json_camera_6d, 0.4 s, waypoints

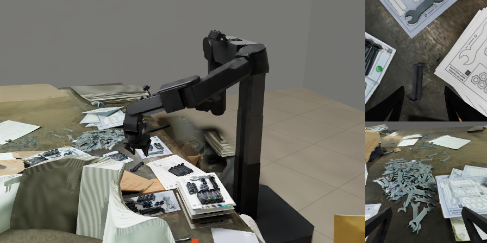R -245 -70 2201, -89 42 -20, -34 -30 89, 99. L -185 139 1759, 11 75 65, 95 11 -28, 56. Camera 808, 0 -94 -34
{"right": {"position": [-0.245, -0.070, 2.201], "rotation": [-0.319, -0.857, -0.405, -0.339, -0.296, 0.893], "gripper": 0.099}, "left": {"position": [-0.185, 0.139, 1.759], "rotation": [0.281, -0.652, 0.704, 0.954, 0.107, -0.282], "gripper": 0.056}}

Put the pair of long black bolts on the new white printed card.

{"right": {"position": [-0.246, -0.070, 2.200], "rotation": [-0.317, -0.857, -0.405, -0.339, -0.297, 0.893], "gripper": 0.099}, "left": {"position": [-0.200, 0.151, 1.765], "rotation": [0.328, -0.624, 0.710, 0.937, 0.118, -0.329], "gripper": 0.055}}
